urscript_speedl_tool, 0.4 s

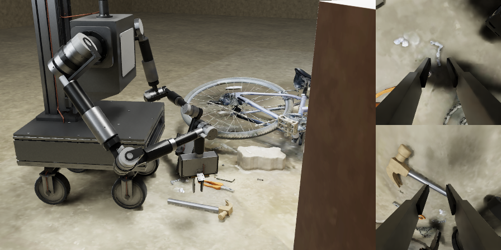R 41 840 1524, -2 99 10, -97 1 -24, 26. L -42 905 1850, -32 91 -25, -60 1 80, 25. Camera 970, 0 34 94, 100 0 0

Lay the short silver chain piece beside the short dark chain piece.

speedl(in_tool([0.000, 0.000, 0.000, 0.00, 0.00, 0.00]), a=5) # right
rq_move(172) # right
speedl(in_tool([0.001, -0.002, 0.090, -0.05, -0.01, 0.07]), a=5) # left
rq_move(180) # left
